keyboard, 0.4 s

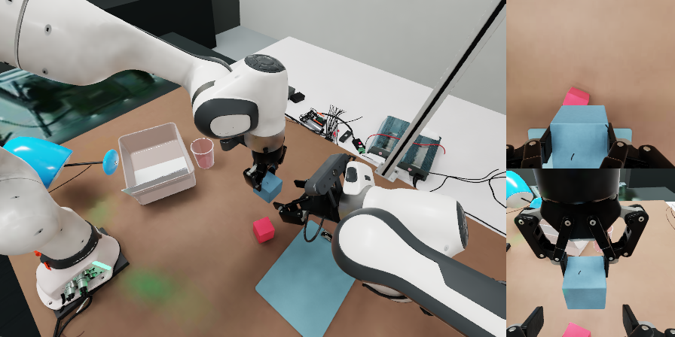R 86 520 338, -61 57 54, 66 0 75, 88. L 34 527 385, 0 100 -1, 68 0 74, 57. Camera 772, 0 77 63, 100 0 0

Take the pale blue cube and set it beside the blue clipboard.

R> x1 L> f1 x41
